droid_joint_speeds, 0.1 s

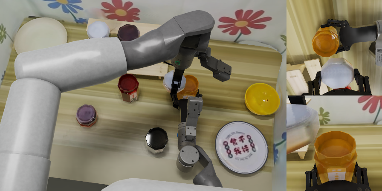R joints -3 11 -43 -80 17 -8 -38, 462 -70 45, 97 4 -25, 4 -100 1, 70. L joints -84 6 96 -69 -10 58 -75, 446 -19 162, 0 0 -100, -100 9 0, 71. Camera 125 44 892, 34 4 -94, 12 -99 0

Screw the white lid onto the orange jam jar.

[-0.07, 0.23, -0.06, -0.14, 0.07, -0.01, 0.29, 0.21, 0.00, 0.00, 0.00, 0.00, 0.00, 0.00, 0.00, 0.20]
